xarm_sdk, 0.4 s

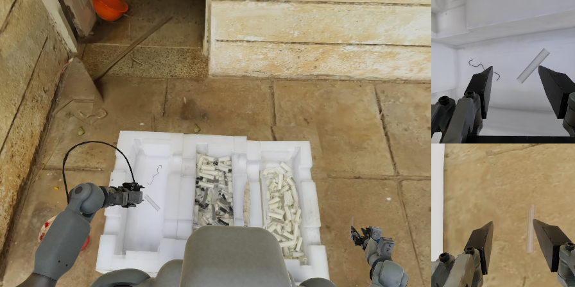R 328 -574 167, 69 -5 -72, -12 -99 -5, 43. L 401 319 264, 37 -39 -85, -92 0 -40, 47. Camera -16 37 1503, 47 0 -88, 4 -100 2
right.set_servo_cartesian([328.5, -573.6, 167.5, -175.8, -43.9, -9.9])
right.set_gripper_position(358)
left.set_servo_cartesian([401.4, 319.0, 264.4, -154.9, -21.0, -99.4])
left.set_gripper_position(395)

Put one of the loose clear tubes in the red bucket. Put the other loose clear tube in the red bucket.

right.set_servo_cartesian([312.1, -600.0, 109.3, -173.4, -37.4, -16.5])
right.set_gripper_position(348)
left.set_servo_cartesian([409.9, 320.5, 226.2, -160.2, -10.9, -111.8])
left.set_gripper_position(386)
